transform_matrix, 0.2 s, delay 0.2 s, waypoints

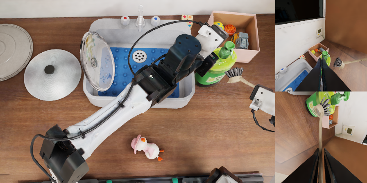R 235 -390 293, 64 -21 -74, 69 -25 68, 14. L 377 -208 349, 61 -75 -25, -78 -63 -3, 2. Camera 31 16 894, 36 -2 -93, -3 -100 1
right matrix: 0.330 0.691 0.643 0.235 0.944 -0.254 -0.211 -0.390 0.018 0.677 -0.736 0.293; gripper: 0.014
left matrix: 0.133 -0.778 0.615 0.377 -0.209 -0.628 -0.749 -0.208 0.969 -0.029 -0.246 0.349; gripper: 0.002

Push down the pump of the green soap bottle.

right matrix: 0.329 0.694 0.641 0.239 0.944 -0.254 -0.210 -0.390 0.017 0.674 -0.739 0.295; gripper: 0.000
left matrix: 0.164 -0.787 0.595 0.386 -0.218 -0.617 -0.756 -0.247 0.962 -0.006 -0.272 0.319; gripper: 0.000
